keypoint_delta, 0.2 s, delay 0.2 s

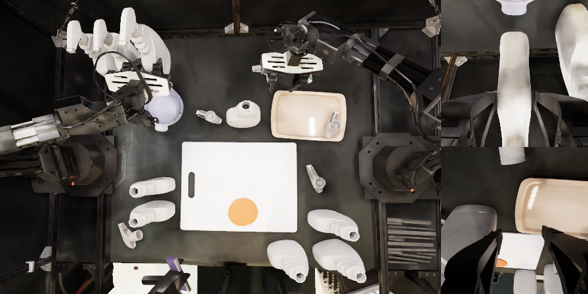R 119 754 214, -12 94 -32, 99 13 -2, 47. L -225 669 266, 8 70 71, -100 3 9, 38. Camera 856, -7 100 7, 100 7 0

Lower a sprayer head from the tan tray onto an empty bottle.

R486505509504510529513508539 L472533533516500494441503505
